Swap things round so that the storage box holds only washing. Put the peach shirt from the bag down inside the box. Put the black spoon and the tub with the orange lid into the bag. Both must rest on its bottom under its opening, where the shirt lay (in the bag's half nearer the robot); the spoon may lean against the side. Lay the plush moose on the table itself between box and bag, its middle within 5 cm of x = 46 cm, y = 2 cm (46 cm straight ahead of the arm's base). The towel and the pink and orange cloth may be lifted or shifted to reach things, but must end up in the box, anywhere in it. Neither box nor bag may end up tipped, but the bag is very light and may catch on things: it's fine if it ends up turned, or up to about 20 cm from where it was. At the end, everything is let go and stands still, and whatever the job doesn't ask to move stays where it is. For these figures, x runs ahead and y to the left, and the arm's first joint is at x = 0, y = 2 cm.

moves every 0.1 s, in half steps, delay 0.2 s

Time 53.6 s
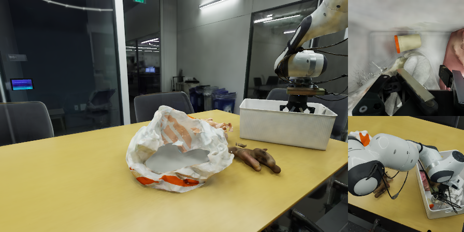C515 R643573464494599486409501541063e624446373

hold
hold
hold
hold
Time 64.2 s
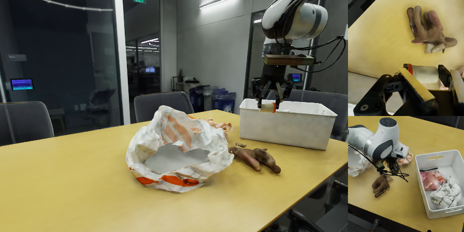C515 R587541422497600499401497513053e623418323

R448490456511502495490
R446490455512502497490
R433492452514502496490
R450492459510502498490
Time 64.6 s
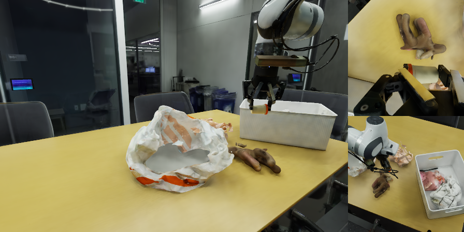C515 R577541416497600503401497512053e622418320

R447492458512502497490
R445492457512502497490
R434492454514500496490
R451492461510502498490
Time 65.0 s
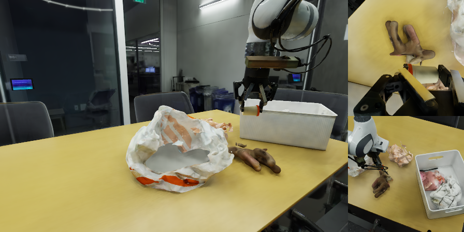C515 R567541411498600506401497511053e621418318

R448492460512502497490
R446492459512502497490
R435492455514502496490
R449494462510502498490
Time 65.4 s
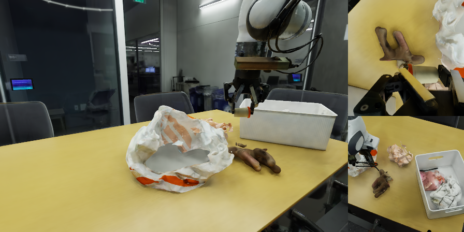C515 R557541405499600510400498510053e620418316

R445494464510502498490
R441496464510502498490
R430496460513500499490
R442498470510500498490
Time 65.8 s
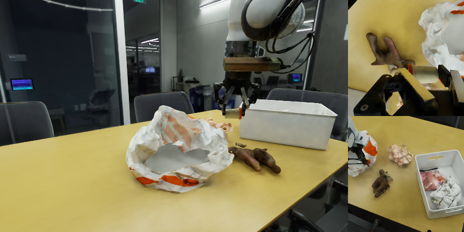C515 R548541399500599513400499509053e619418315

R437498470510500498490
R430498473510502498490
R417498468511502499490
R432500477509502500490
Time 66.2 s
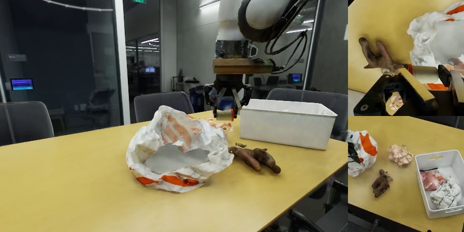C515 R539541393501598518400500507053e617418314

R428500474508502498490
R426500473508502498490
R419500469508502498490
R433500474506502499490
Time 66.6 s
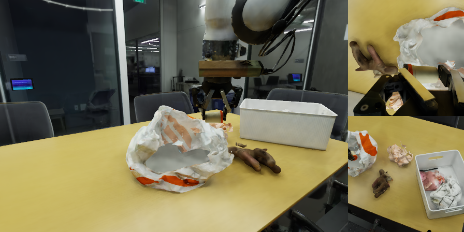C515 R530541388501598522400500506053e614418316

R441498477505502497490
R452498483506502495490
R456496485506502495490
R460496486505504496490
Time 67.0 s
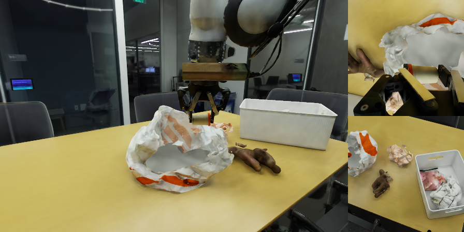C515 R520541383500597525400499505053e611419319

R466496489505504496490
R472496493505504496490
R475496494505504496490
R477496493505504497490
